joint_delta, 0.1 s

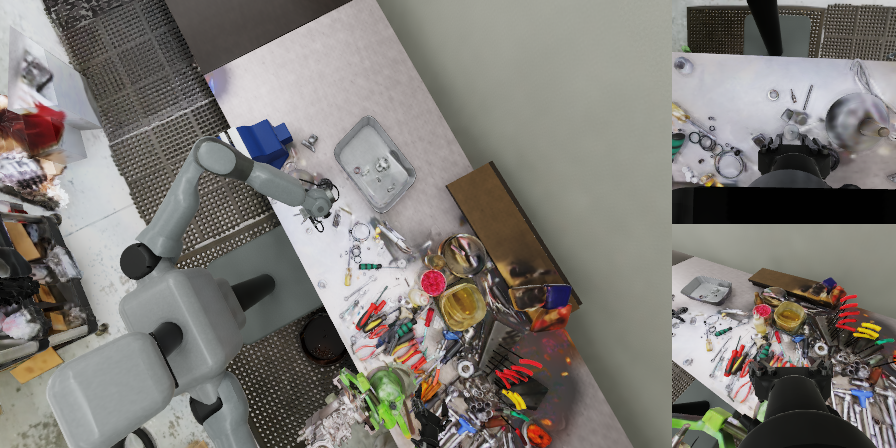R joints -78 -27 22 68 81 -23 -54, 538 -578 260, 51 26 -82, 48 -88 2, 89. L joints 141 60 -80 -85 13 -30 49, 509 160 8, 1 0 -100, -7 100 -1, 40. Camera 482 -3 1325, 4 6 -100, 88 -47 0

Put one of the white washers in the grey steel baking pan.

L490506516497491502494490
